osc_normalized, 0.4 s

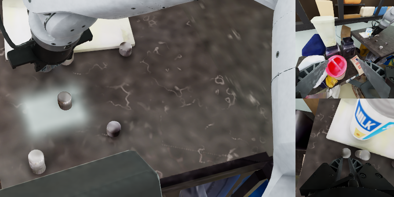R 503 -104 20, 28 2 -96, 15 -99 2, 13. L 255 393 204, 75 -33 -58, -40 -91 0, 83. Camera -3 6 692, 47 -32 -82, -38 -92 13

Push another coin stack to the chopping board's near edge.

[0.052, 0.016, 0.000, 0.021, 0.004, -0.195, 0.71, 0.000, 0.000, 0.000, 0.000, 0.000, 0.000, -1.00]
